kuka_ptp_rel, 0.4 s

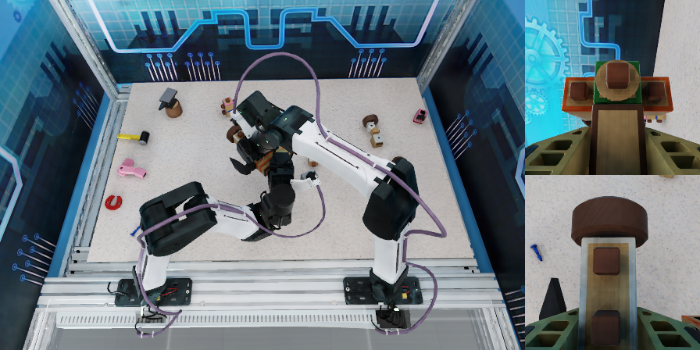R joints 46 109 103 -52 3 5, 337 41 199, 39 36 -85, 65 -76 -2, 32. L joints -66 114 53 59 -62 86, 325 -43 172, 100 -6 -2, -2 -4 -100, 34. Camera -165 -2 933, 49 1 -87, -1 -100 -2

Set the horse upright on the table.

R: GRIP(18.0)
L: PTP_REL {A1 0.00, A2 -0.28, A3 -0.11, A4 -0.48, A5 0.43, A6 0.00}
L: GRIP(17.7)
